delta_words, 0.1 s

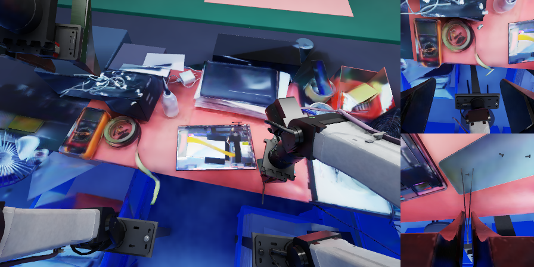R 186 513 131, 3 100 8, 95 0 -31, 8. L -238 229 265, 6 88 46, 99 0 -13, 87. Camera 542, -1 88 47, 100 1 0

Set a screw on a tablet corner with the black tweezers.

R down 3 near 3 tipaway 0 close 1 L right 0
